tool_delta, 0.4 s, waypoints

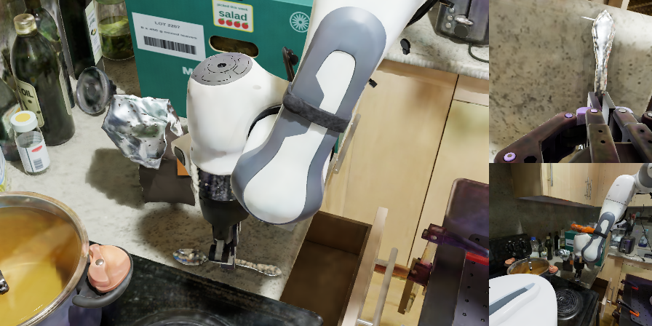R -25 716 582, 1 100 0, -17 0 -99, 8. Camera 740, 0 67 75, 100 0 0

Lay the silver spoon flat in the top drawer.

R559476471500499440492
